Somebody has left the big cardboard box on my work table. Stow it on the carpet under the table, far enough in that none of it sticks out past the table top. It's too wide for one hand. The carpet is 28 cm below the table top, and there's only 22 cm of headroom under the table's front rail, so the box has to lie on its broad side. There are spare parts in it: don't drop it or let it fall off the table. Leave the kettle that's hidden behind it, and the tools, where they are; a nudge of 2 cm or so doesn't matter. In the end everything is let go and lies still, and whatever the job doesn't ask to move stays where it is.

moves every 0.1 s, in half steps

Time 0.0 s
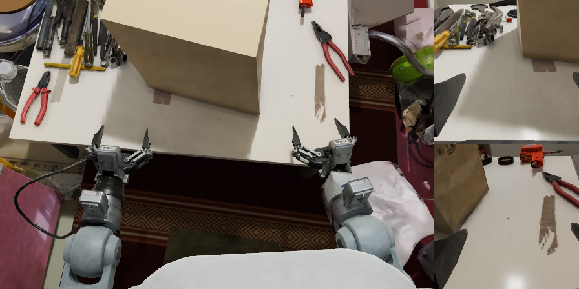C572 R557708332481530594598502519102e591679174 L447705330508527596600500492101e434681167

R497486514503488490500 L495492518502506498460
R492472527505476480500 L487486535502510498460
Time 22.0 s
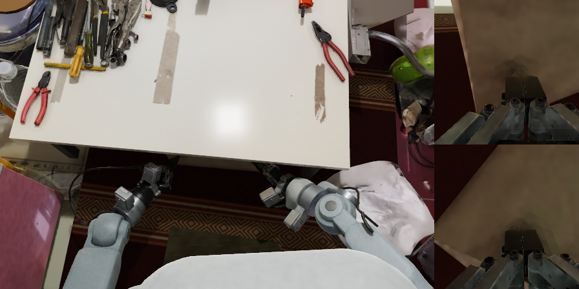C572 R526769323441554560454416530004e613684211 L473768329554534577584482449004e426694194

R494482443500500500540 L494482441500500500540
R488484425498498500540 L495484427500502500540
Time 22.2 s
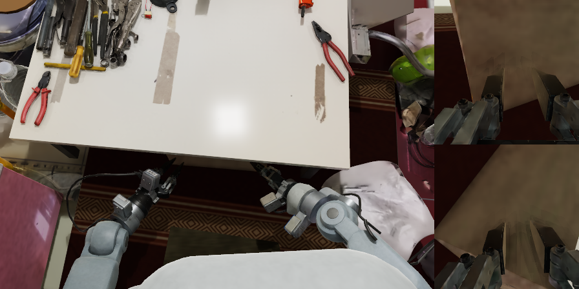C572 R526767318442554561454416529033e615682208 L473767323554534577584483449034e425692190

R489490439498498500540 L498486448500500500540
R491460435498498500540 L496456446500500500540
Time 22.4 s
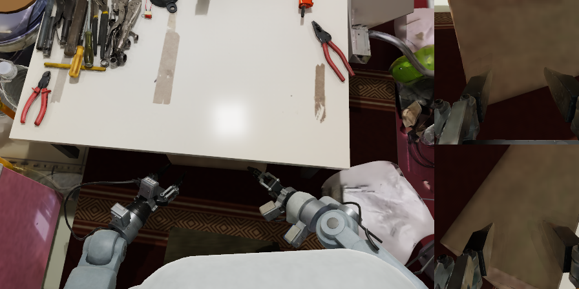C572 R526765313442554561453417529059e617679204 L472765318554534577584483449060e424688184

R490430423498500500540 L495424429500500498540
R486450443498498502535 L498446452500502498533
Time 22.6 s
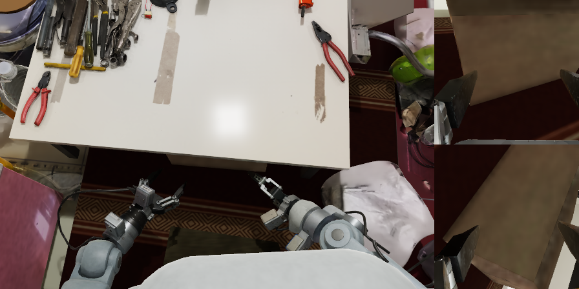C572 R525758306442554561453417530086e620674200 L471758311554533577584482449087e422684178

R488484473498498502522 L503482482500502500519
R499502492498498500510 L500498498500500500508
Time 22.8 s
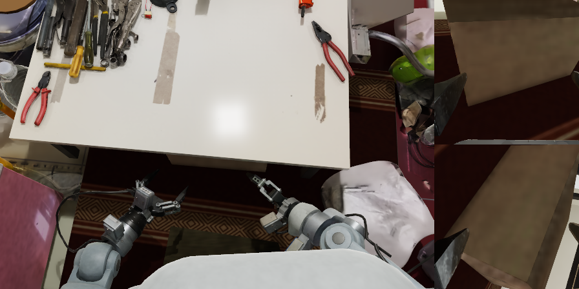C572 R525757305442554561454416530100e621673199 L472756311554533577584482448100e421683176

R497504490 L500502496
R497504490 L500502496
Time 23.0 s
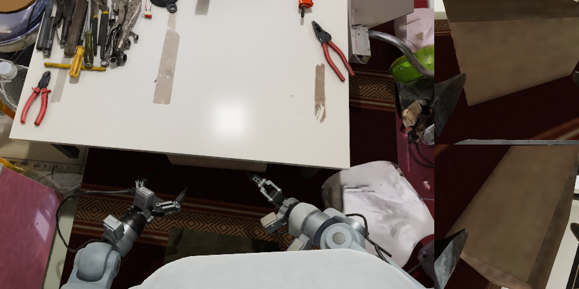C572 R525757305441554560453417530101e621673199 L471756311554533577584482448101e421683176

R497504492 L500502496
R497504492
R498504494
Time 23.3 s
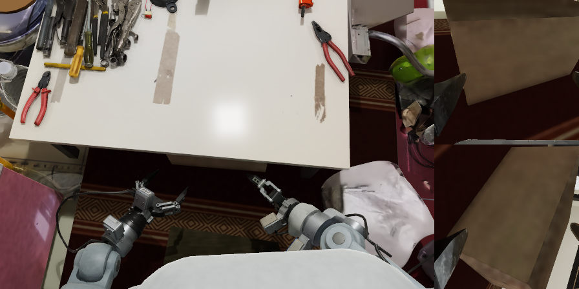C572 R524757305441554560453417530101e621673199 L472756310554533577584482448101e421683176

R498502496
hold
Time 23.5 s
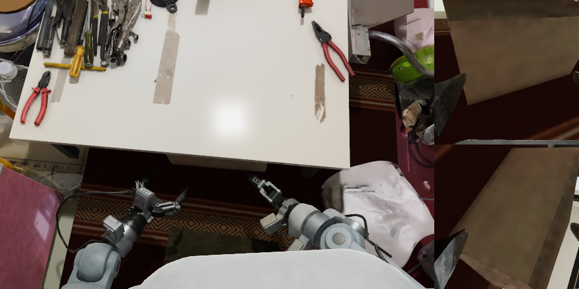C572 R524757304441554560453417530101e621673199 L472756310554533577584482448101e421683176

hold
hold
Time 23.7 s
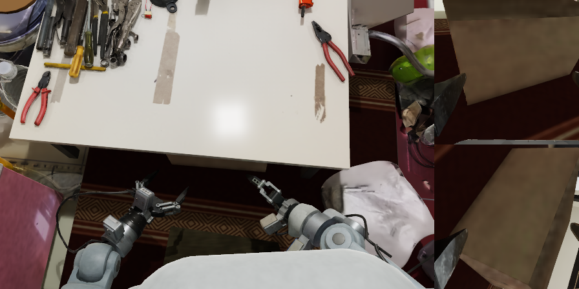C572 R524757304441554560453417530101e621673199 L472756310554533577584482448101e421683176

hold
hold
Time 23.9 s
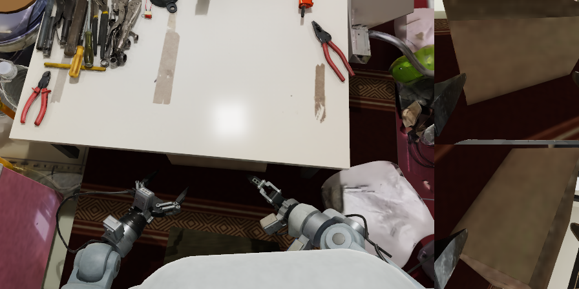C572 R524757304441554560453417530101e621673199 L472756310554533577584482448101e421683176

hold
hold
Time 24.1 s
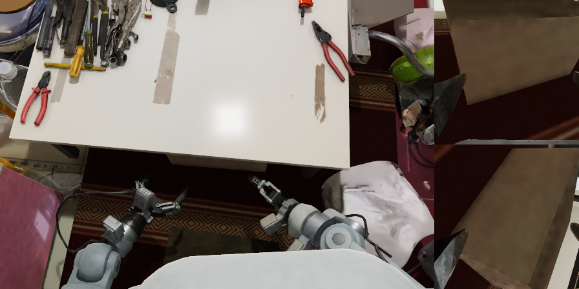C572 R524757304441554560453417530101e621673199 L472756310554533577584482448101e421683176

hold
hold
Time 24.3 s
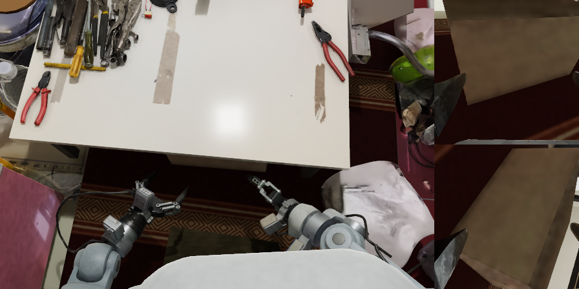C572 R524757304441554560453417530101e621673199 L472756310554533577584482448101e421683176

hold
hold
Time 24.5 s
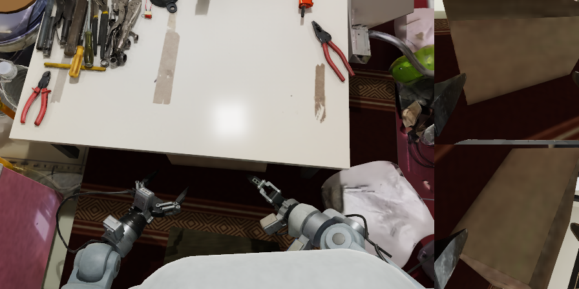C572 R524757304441554560453417530101e621673199 L472756310554533577584482448101e421683176

done
